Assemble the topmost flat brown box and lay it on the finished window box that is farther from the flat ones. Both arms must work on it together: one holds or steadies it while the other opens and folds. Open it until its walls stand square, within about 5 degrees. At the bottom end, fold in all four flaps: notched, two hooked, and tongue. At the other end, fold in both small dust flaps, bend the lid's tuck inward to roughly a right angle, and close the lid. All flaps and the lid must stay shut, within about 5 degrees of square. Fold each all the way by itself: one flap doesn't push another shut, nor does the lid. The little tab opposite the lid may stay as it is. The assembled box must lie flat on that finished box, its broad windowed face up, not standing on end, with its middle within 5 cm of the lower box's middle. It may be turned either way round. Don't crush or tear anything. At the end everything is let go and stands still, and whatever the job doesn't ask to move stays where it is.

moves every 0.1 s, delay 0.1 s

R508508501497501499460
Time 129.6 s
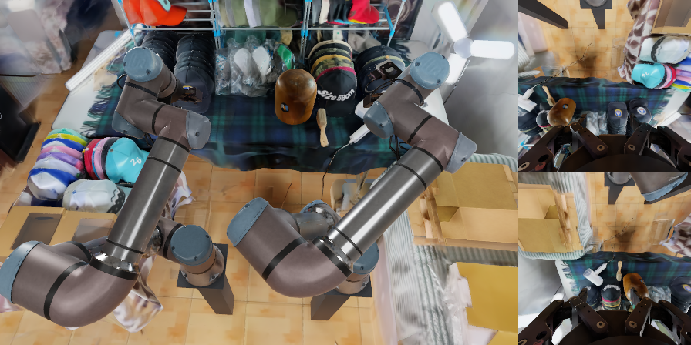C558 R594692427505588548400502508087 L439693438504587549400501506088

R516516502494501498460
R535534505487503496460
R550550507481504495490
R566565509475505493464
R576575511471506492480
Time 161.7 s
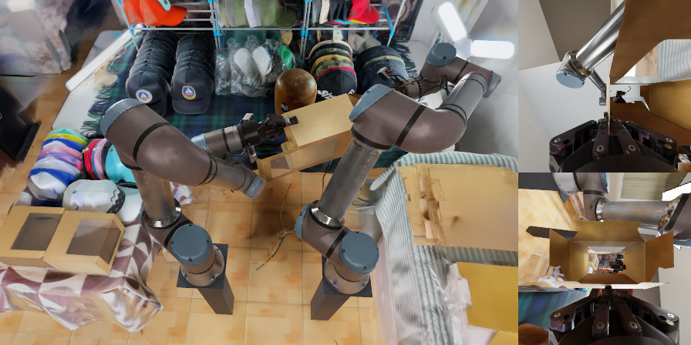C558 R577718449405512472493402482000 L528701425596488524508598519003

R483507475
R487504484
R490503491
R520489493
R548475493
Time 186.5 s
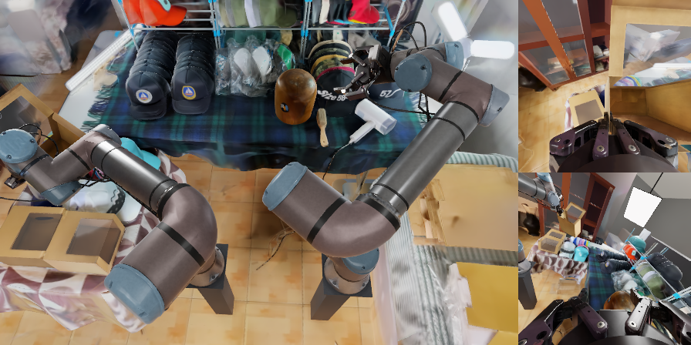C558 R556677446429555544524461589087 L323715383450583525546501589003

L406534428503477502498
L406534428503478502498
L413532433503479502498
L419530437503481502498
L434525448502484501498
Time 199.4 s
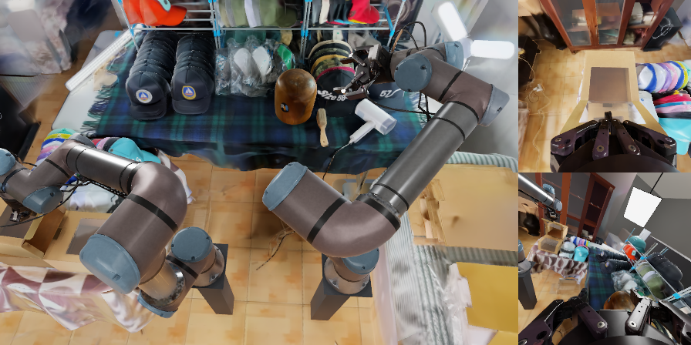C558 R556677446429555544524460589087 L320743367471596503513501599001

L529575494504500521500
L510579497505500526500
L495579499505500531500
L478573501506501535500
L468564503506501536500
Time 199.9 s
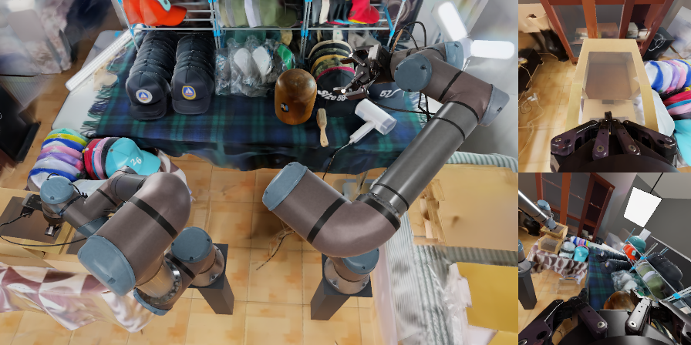C558 R556677446429555544524460589087 L326766366450587506513501599001

L470548502505501530500
L465540502505500528500
L461534503505500527500
L463526503504500522500
L466519503503500516500
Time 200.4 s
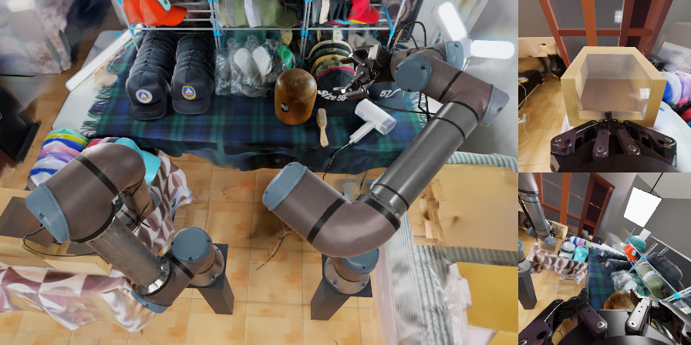C558 R556677446429555544524460589087 L317780367427568509513501599001

L473513502502500511500
L478509501501500507500
L485506501500500504500
L491503500
L495502500
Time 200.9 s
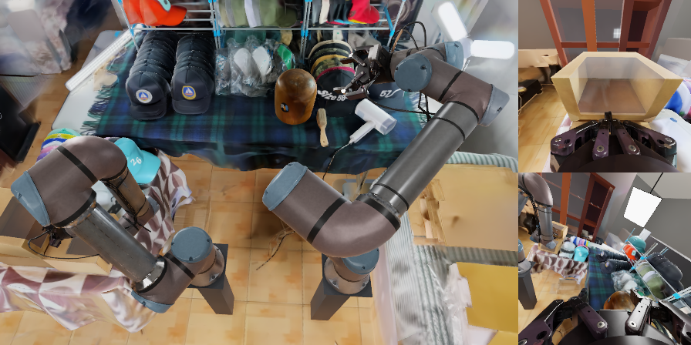C558 R556677446429555544524460589087 L309784368420559510514501599001

L497501500
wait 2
L506498498
L514495497
L529488495
L543480493
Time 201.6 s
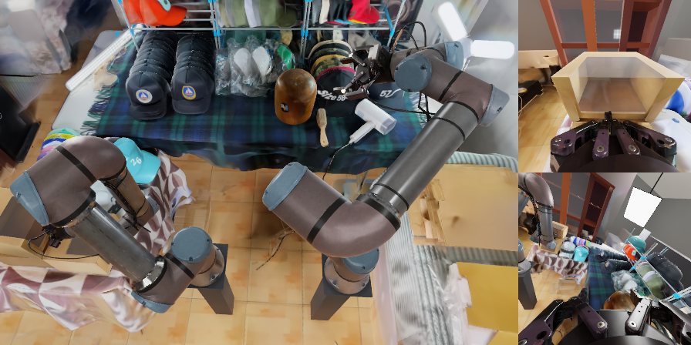C558 R556677446429555544524460589087 L309784368419558510513501599001

L552465492500500497540
L557452491500500495540
L556441491499500492540
L554433491499500490540
L546440492498500491540
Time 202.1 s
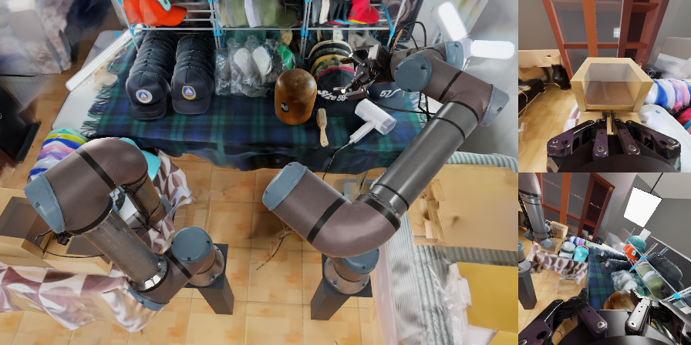C558 R556677446429555544524460589087 L323772366421561510513501599017

L538449492499500492540
L527466493499500494540
L518479495499500496540
L510488498500500498540
L505494499500500499531
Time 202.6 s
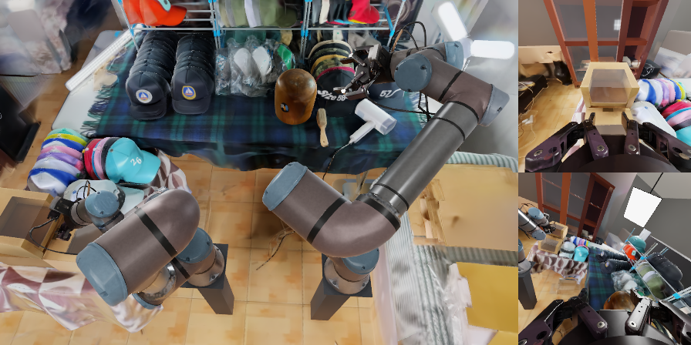C558 R556677446429555544524460589087 L333758365426567509513501599064

L502497500500500500517
L501499500500500500509
L501499501500500500505
L500500501
hold
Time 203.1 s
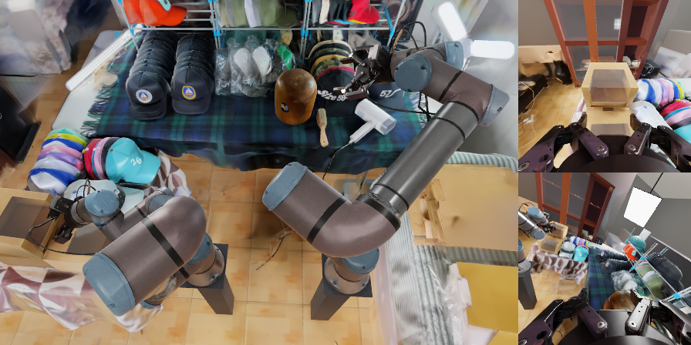C558 R556677446429555544524460589087 L334757364427567509513501599088

hold
hold
hold
hold
hold
hold
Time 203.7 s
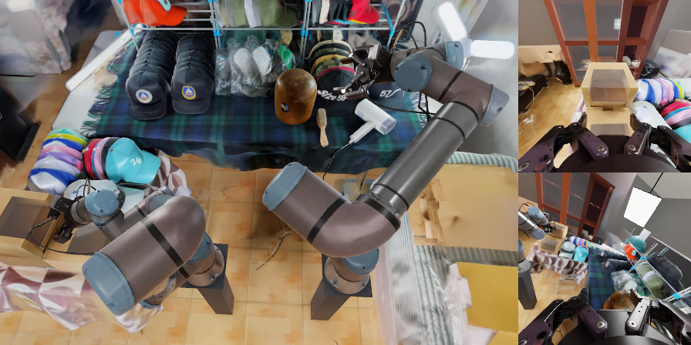C558 R556677446429555544524460589087 L334757365427567509513501599088

hold
hold
hold
hold
hold
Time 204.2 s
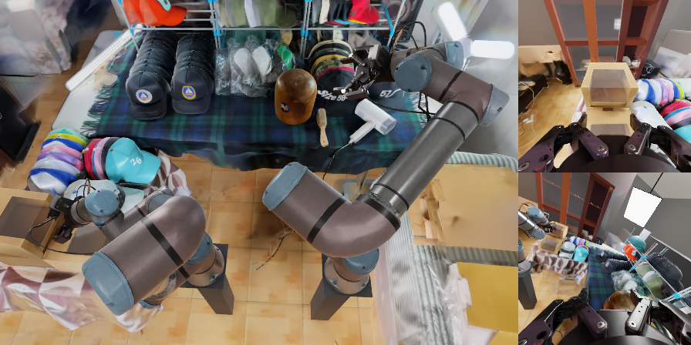C558 R556677446429555544524460589087 L334757365427567509513501599088

hold
hold
hold
hold
hold
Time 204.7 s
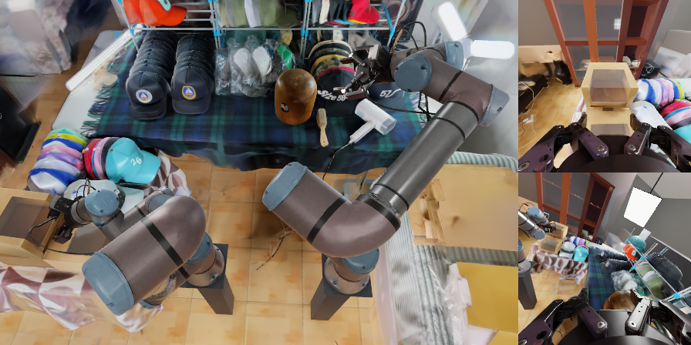C558 R556677446429555544524460589087 L334757365427567509513501599088

done
